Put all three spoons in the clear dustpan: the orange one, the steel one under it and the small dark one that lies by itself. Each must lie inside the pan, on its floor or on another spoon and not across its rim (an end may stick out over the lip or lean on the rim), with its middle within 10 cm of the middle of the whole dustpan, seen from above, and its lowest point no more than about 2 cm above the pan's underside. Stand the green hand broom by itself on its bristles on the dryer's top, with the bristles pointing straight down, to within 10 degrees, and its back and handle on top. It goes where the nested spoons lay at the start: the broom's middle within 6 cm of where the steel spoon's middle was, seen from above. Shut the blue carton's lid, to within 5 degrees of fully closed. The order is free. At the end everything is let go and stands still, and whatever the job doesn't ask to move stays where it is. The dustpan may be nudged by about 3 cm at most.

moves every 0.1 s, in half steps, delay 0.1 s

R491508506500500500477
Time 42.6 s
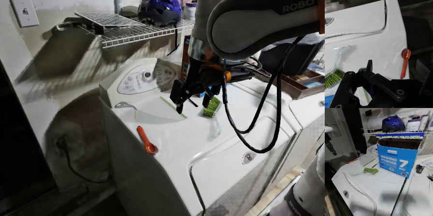C535 R525587368495600503410496457085e624497293

R480516510500500500477
R459532522498500499480
R442546532498502496490
R438548534
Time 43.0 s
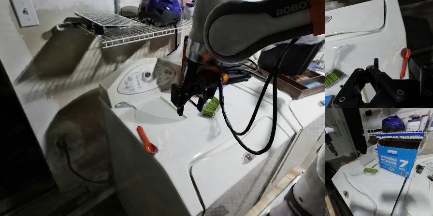C535 R523589369494600503410496457062e621496296

R430552541499502494500
R427552545499502494500
R426552547499502494500
R423554547499502494500
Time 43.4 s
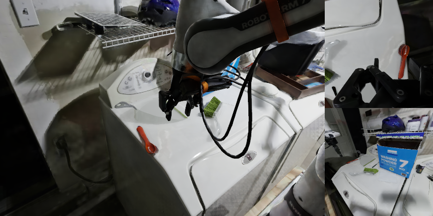C535 R515597374495600502410497457062e611492305

R420556551496502495500
R422554549496502495500
R419554550498504496500
R420554548
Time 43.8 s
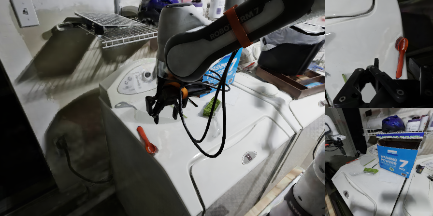C535 R505605379497600501410498457062e600491318

R424550543498502496500
R440538535
R446530532
R454524528
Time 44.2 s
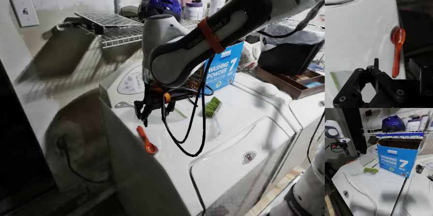C535 R496612384499600500409499458062e591493329

R458520526
R465518521501502498500
R469514519
R473512517
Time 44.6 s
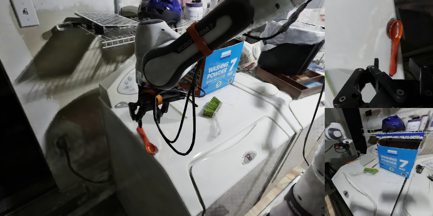C535 R492616387500600499409499458062e586495336

R475510517
R477510515
R477510515
R481506513
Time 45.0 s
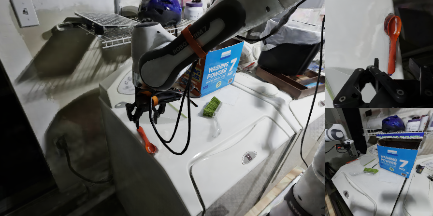C535 R489618388500600499409500458062e584496339

R484504511
R488500509
R491498506
R492496507
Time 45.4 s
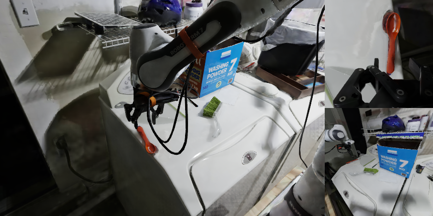C535 R488619389500600499409499458062e583497340

R494496505
R494496505
R494498505
R494498505
R494498505
R494498505
R494498505
R495498504
R496498502
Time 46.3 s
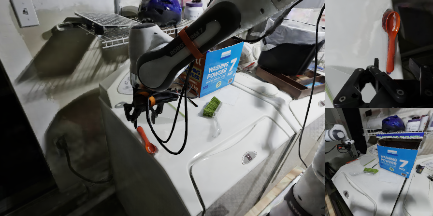C535 R487619389500600500409500458062e582497340

hold
hold
hold
hold
R502514497498502499480
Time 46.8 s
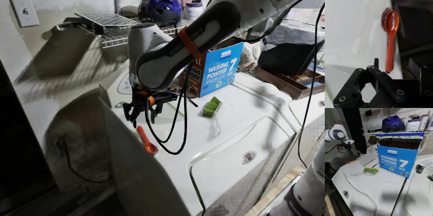C535 R487618389500600500409500459062e582497341

R504528491498500499480
R504552488498500499483
R503570485500500500493
R505570486
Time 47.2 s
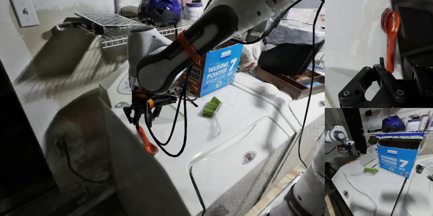C535 R487622389500600500409500459042e581498342

R506562489
R506546492
R506532495
R508522496
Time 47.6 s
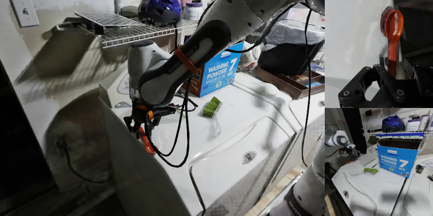C535 R487631388500600499409500459042e578500346

R508516496
R510514497
R510512497
R510510497503500500460
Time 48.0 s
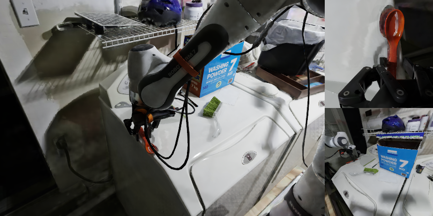C535 R486633388500600499409500459042e577501348

R511506498503500500460
R511508496501500498461
R512510494500500500471
R512510494500500500481
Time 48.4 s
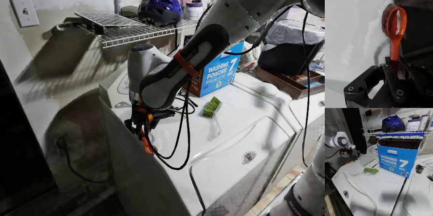C535 R486633388500600500409500459019e577501347

R512512494500500500482
R512512494500500500482
R512512494500500500482
R512512494
R512512494
R512512494
R512512494
R512494494
R512478494
R512434497
R513390502
R518376516500510497490
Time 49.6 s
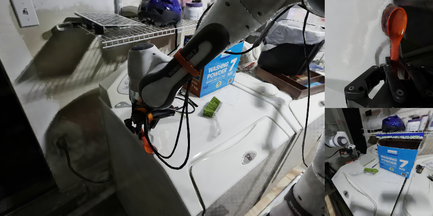C535 R486631388500600500409500459018e578500346

R521380528500520497490
R523412537498534499490
R523442539496544499490
R522468544496552499490
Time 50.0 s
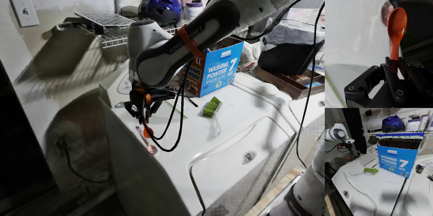C535 R487616393500600502405500469018e582497341

R520480544494554498490
R516486549494556498490
R514488552494556498490
R511492556493556500490
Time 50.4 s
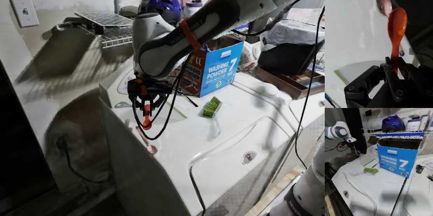C535 R490614401500600502400500496018e583497342

R511494560494556501490
R511496560496556499490
R509496559494556498490
R509496559494556498490
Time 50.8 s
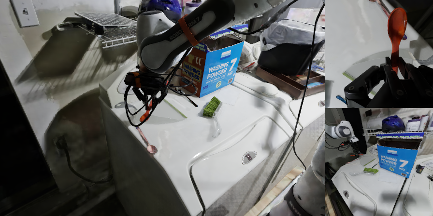C535 R492613411499600502403499524018e582498345

R508494560494556498490
R508496560496556499490
R509496559496556499490
R508498556496556499490
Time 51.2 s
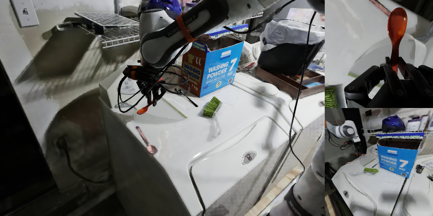C535 R493614420499600502414499550018e581500349

R508498553494556498490
R509502559494552498490
R508504563494548498490
R504504545494532498490
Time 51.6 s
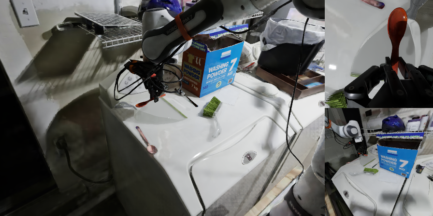C535 R496614429500600502431498572018e579503353

R504506542496518499490
R501508536496510499490
R501508536496504499490
R502506534496502499490
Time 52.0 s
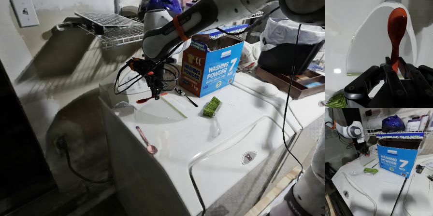C535 R496616436500600502438498579018e577505357

R503506530
R504504525
R505502521
R506500519
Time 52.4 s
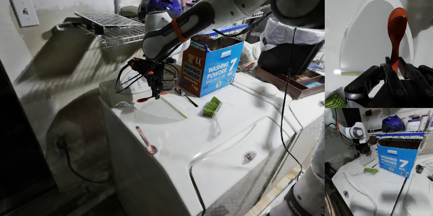C535 R497618440499600502440498580018e576507360

R506500519494496498490
R506498519494496498490
R505498514496496499490
R504496508
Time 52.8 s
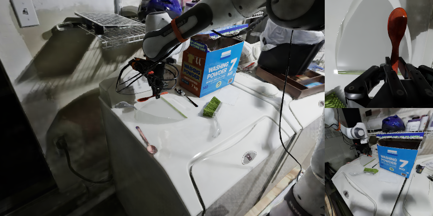C535 R497619443500600501440499580018e576509361

R503494502
R503492500
R503492500
R503492500
R503492500
R503492500
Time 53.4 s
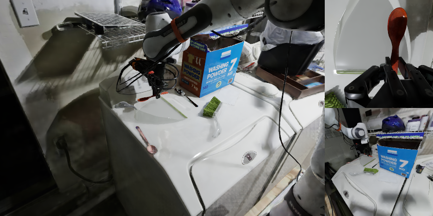C535 R497619444500600501440499580018e575509362

R503494500
R501496498
hold
R498500496
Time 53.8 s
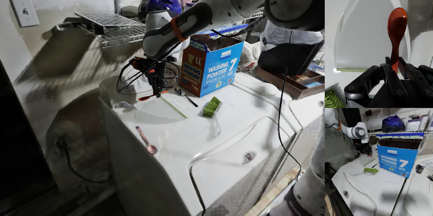C535 R498618444500600501439499579018e575509362

R498500496
R498500496
hold
hold
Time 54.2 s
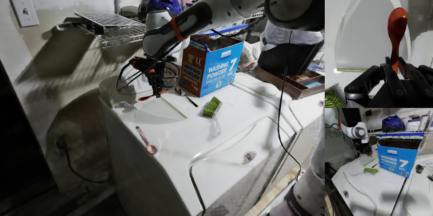C535 R498618444500600500439500579018e575509362

hold
R501512498
R501526498
R501546498
R500564500
R499566502
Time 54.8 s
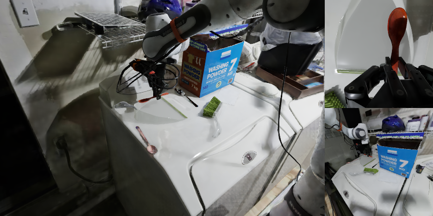C535 R498622443501600499439502579018e575510363

R499560502
R500544500
R500530500
R500520497
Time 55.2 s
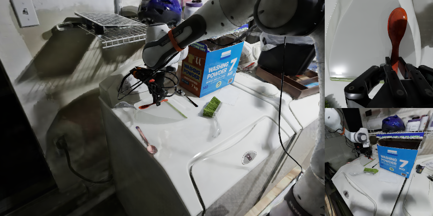C535 R498630443501600497439502579018e573513366

R501514498
R501510498
R501506498
R501504498504500501514
